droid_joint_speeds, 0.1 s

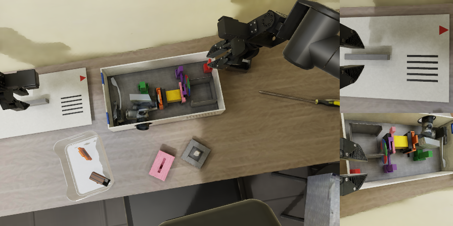R joints 107 -126 -94 -95 -37 31 50, 491 -142 137, 3 53 -85, 99 -10 -3, 24. L joints -91 64 -115 -79 11 13 -60, 465 454 89, 0 -2 -100, -100 0 0, 32. Camera 202 34 990, 16 -3 -99, -16 -99 0

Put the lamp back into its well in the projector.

[-0.51, 0.00, 0.42, -0.21, -0.06, 0.77, -0.15, 0.78, 0.00, 0.00, 0.00, 0.00, 0.00, 0.00, 0.00, 0.70]
